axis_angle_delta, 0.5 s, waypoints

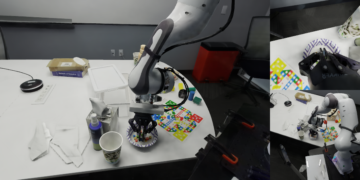R 444 177 31, -30 35 -89, 76 65 1, 10. Camera 167 515 590, 58 -59 -56, -70 -72 4

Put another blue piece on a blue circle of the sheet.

position: 5.2 -11.1 4.2; rotation: -0.33 -0.36 0.87 15.6; gripper: 0.0
